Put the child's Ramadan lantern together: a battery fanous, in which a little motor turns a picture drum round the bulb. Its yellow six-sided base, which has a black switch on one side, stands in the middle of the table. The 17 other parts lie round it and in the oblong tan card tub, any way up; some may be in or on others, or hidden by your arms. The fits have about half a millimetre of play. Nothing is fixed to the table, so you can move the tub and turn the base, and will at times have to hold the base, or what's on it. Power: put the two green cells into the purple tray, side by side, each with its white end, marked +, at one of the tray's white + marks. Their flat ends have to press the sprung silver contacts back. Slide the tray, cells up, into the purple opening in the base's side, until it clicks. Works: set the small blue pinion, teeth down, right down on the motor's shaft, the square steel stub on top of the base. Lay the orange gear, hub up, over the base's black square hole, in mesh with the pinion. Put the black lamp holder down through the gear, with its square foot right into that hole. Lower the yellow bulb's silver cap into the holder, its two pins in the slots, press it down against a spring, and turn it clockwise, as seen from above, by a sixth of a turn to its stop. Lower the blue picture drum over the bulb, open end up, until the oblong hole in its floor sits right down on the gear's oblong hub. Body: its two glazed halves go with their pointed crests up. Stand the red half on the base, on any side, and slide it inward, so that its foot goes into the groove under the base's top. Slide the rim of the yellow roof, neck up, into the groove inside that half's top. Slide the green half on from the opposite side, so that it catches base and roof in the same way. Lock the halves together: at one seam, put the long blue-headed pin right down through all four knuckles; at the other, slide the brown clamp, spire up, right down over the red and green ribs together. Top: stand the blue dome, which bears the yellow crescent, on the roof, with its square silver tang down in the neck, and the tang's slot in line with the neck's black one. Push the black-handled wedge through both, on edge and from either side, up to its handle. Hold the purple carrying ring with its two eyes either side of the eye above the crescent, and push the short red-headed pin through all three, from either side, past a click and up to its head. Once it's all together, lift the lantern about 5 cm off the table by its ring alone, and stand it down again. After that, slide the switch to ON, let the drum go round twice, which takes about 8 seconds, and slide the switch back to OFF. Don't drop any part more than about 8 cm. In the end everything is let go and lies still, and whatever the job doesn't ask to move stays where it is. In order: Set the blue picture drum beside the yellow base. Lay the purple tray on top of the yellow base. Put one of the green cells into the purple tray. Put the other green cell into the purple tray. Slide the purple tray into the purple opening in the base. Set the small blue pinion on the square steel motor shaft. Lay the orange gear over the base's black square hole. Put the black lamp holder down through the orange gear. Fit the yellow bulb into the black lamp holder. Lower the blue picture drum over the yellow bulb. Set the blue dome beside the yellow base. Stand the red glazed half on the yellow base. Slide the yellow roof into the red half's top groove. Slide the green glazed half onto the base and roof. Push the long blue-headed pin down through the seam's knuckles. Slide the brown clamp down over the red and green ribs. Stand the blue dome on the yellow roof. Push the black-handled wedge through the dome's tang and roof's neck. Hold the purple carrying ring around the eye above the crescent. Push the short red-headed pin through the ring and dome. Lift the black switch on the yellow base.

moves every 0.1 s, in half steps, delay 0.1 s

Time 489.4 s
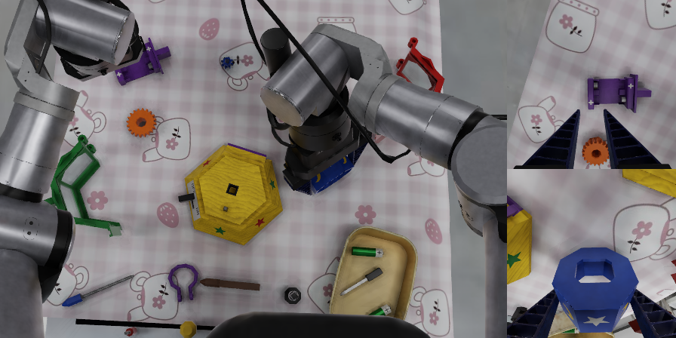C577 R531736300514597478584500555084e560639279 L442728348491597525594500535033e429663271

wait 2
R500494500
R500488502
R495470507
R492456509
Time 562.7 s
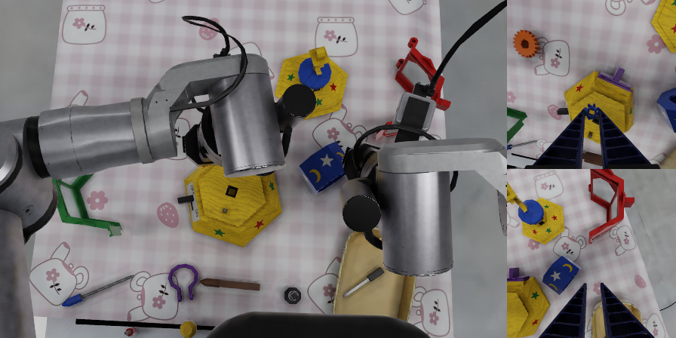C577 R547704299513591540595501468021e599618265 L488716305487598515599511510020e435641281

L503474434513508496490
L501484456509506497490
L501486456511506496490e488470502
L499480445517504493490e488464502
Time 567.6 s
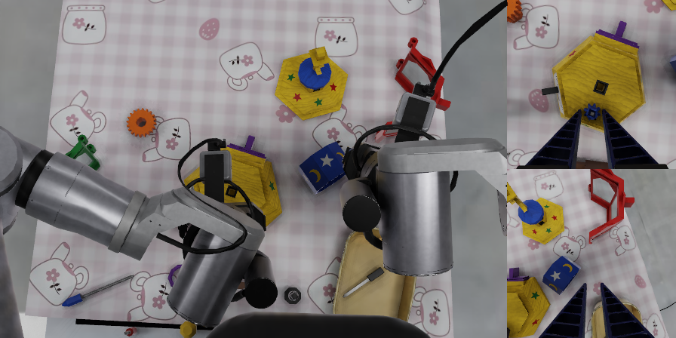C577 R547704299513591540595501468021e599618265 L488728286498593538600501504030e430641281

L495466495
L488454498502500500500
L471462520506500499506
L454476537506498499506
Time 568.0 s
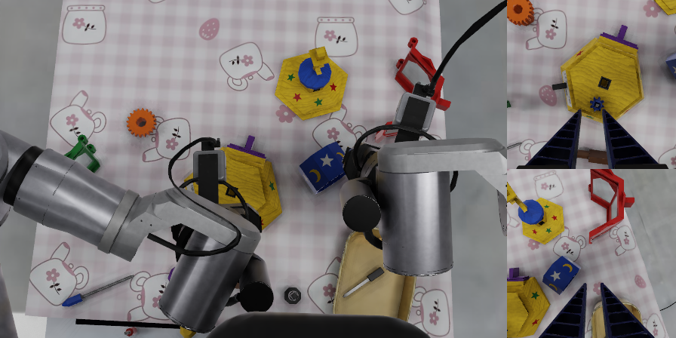C577 R547704299513591540595501468021e599618265 L486723285497593538600501504030e429638281

L458486534
L460492534504500501515
L455494541506500499515
L446496544506498501508
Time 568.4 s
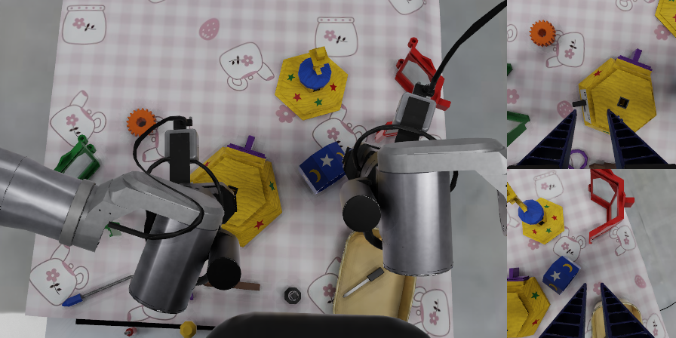C577 R547704299513591540595501468021e599618265 L477720293498591541600500505042e419633278

L465498527
L465496531504498501514e465500478
L453496541506498499514e454498470
L443494550506496499507
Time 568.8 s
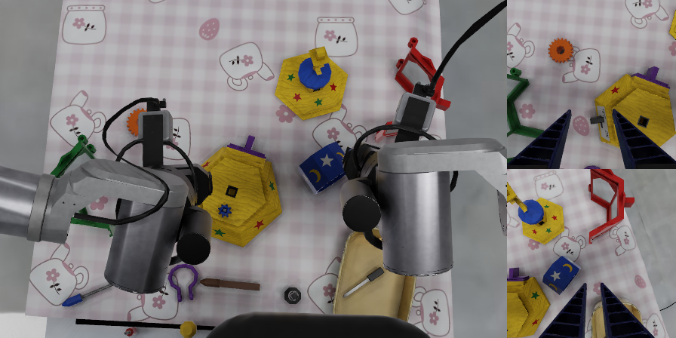C577 R547704299513591540595501468021e599618265 L467719301497589545600501506060e409631273

L465496531
L468502533504498501507
L460510544506498501507
L452512549506496501500
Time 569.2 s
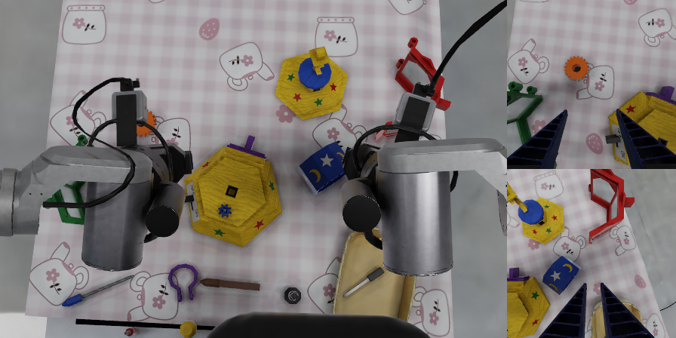C577 R547704299513591540595501468021e599618265 L460719308497588547600500507066e403629269

L468522537
L481528529
L490530523
L493524519e502524500
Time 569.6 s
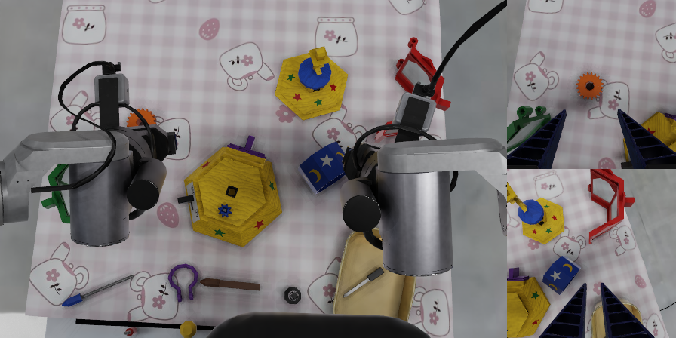C577 R547704299513591540595501468021e599618265 L453723317496587549600500509070e401630267

L494518515e500522498
L496508510
L501506508
L503508509
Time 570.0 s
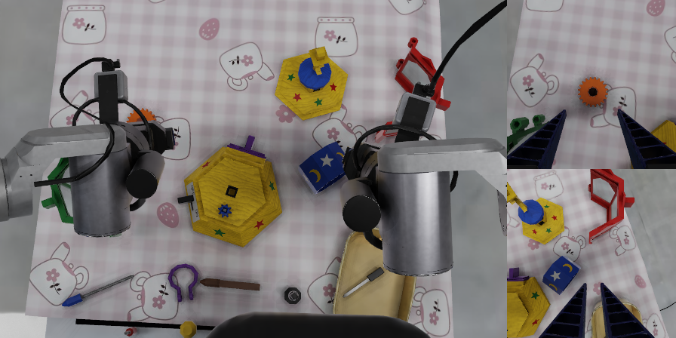C577 R547704299513591540595501468021e599618265 L452727319496587549600500509070e401633267

L501510506
L499508506
L499508504
L501508506
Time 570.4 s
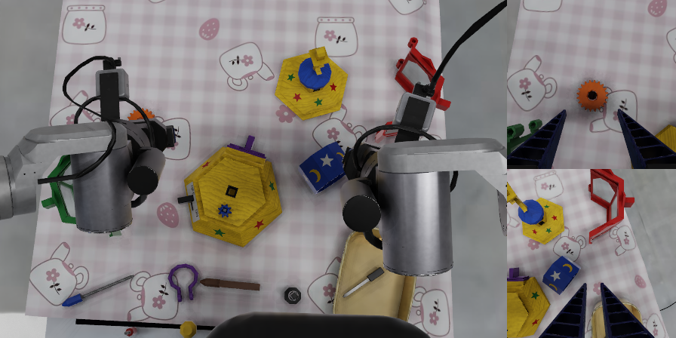C577 R547704299513591540595501468021e599618265 L452729321496587549600500509070e402635267

L501508504
L500504502
hold
hold
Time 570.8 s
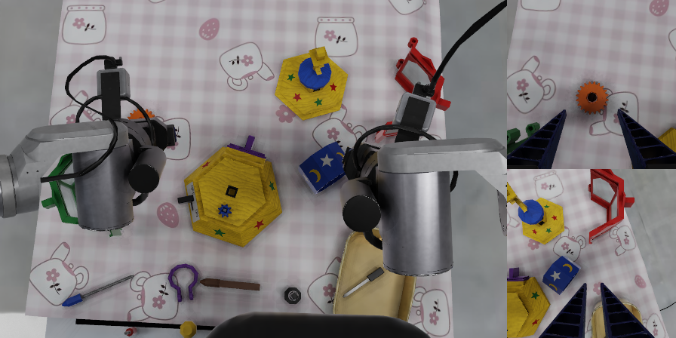C577 R547704299513591540595501468021e599618265 L452731322496587549600500509070e402635267

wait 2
L501508506
L500516510
L498524512
L498524514
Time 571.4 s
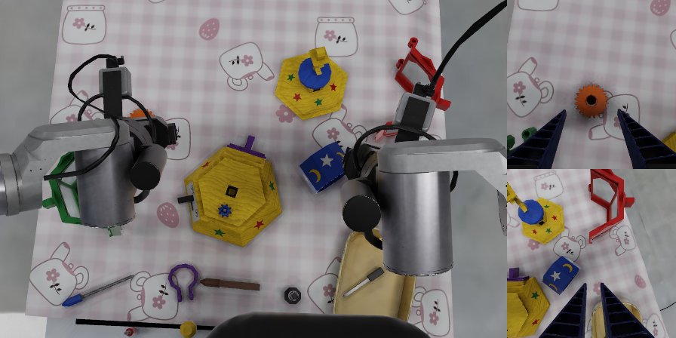C577 R547704299513591540595501468021e599618265 L452733323496587549600500508070e403637268

L498522512
L499514508
L499512506
L499510506
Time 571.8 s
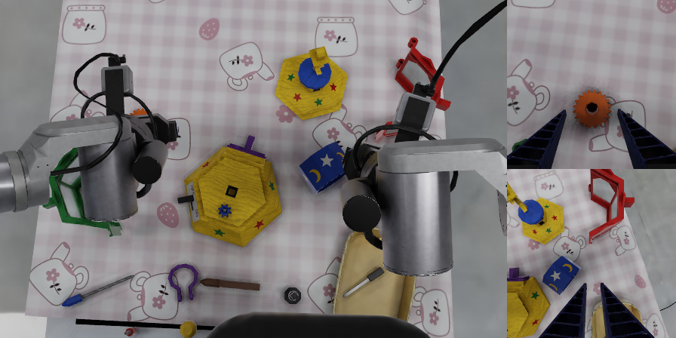C577 R547704299513591540595501468021e599618265 L452737325496587549600500509070e404639268

L499510506
L499510506
L501510504
L500506502
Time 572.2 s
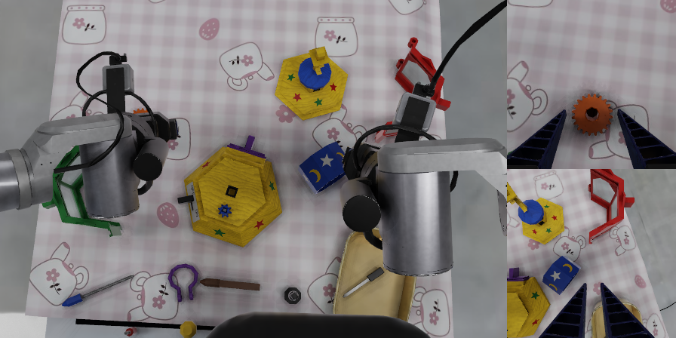C577 R547704299513591540595501468021e599618265 L451739327496587549600500509070e405640269

L500504502
L499506504
L502504502
hold
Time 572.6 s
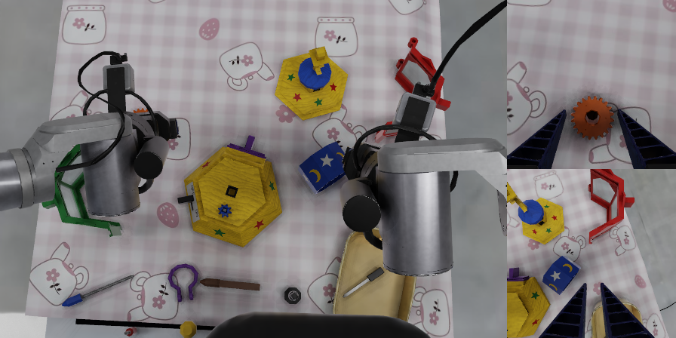C577 R547704299513591540595501468021e599618265 L451740327496587549600500509070e406641269

L500500500502500500460
L500500500502500500460
L501502496498500500460
L501500496498500500460
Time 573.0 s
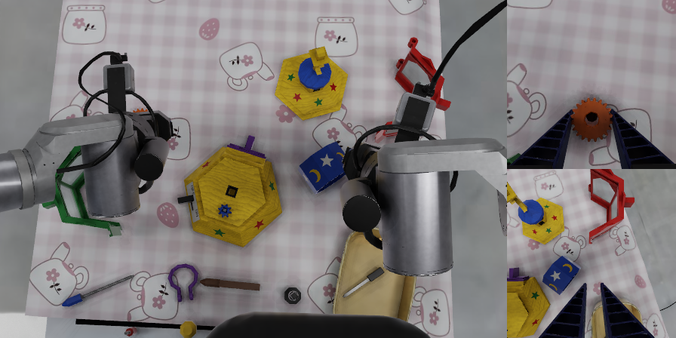C577 R547704299513591540595501468021e599618265 L451740328496586550600500508051e406641269

L501500496500500500460
L501502496500498500460
L500502498
hold
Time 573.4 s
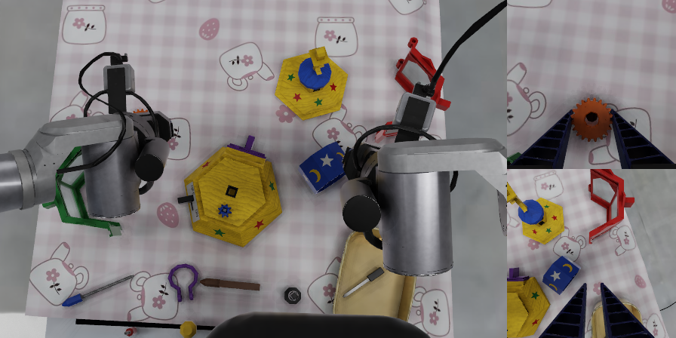C577 R547704299513591540595501468021e599618265 L451740328496586550600500509051e406641269

hold
hold
R496500497502496502500 L500492498
R495500495501492506500 L500484498
R491500491502484512500 L509458493499502496490
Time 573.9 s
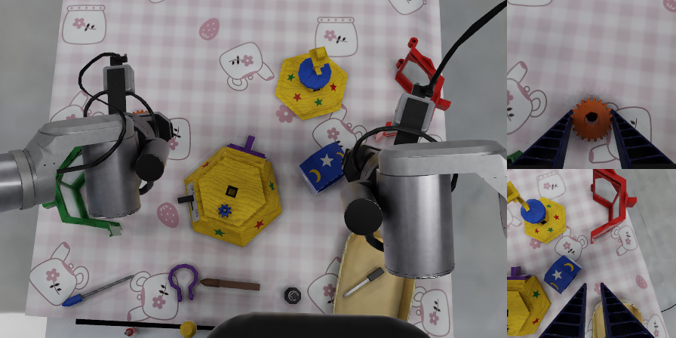C577 R546704299511591541595502470021e600618263 L451739327495587550600500509051e405640269

R488500488503478519500 L516434490497504491490
R488500484503480519500 L522426487498504488490
R490500486503482517500 L527430482498504486490
R488500488504482515500 L530432478497504483490
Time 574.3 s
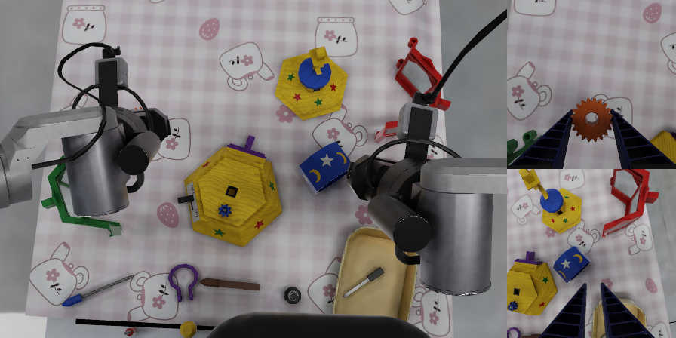C577 R543705296494590543598514484021e608617256 L454728324502588548600494507051e401633267

R495500493503490509500 L520456489498504489490e480486483
R495500491500490510500 L520456489500504490490e480488483
R489498490502484514500 L524446474496502485490
R492500487504484515500 L528432476497504481490
